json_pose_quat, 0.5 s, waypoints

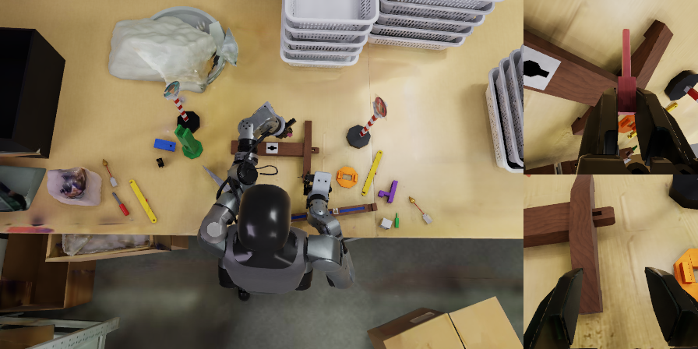R 247 -140 61, 83 0 -56, -4 -100 -7, 49. L 371 -37 91, 12 -46 -88, 61 -66 43, 13. Camera -48 9 1340, 21 2 -98, 10 -100 0
{"right": {"position": [0.247, -0.140, 0.061], "rotation": [0.020, -0.882, 0.036, -0.469], "gripper": 0.049}, "left": {"position": [0.371, -0.037, 0.091], "rotation": [0.244, 0.911, 0.330, -0.025], "gripper": 0.013}}

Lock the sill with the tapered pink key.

{"right": {"rotation": [0.021, -0.882, 0.038, -0.469], "gripper": 0.050}, "left": {"position": [0.353, -0.090, 0.115], "rotation": [0.269, 0.767, 0.558, -0.169], "gripper": 0.000}}
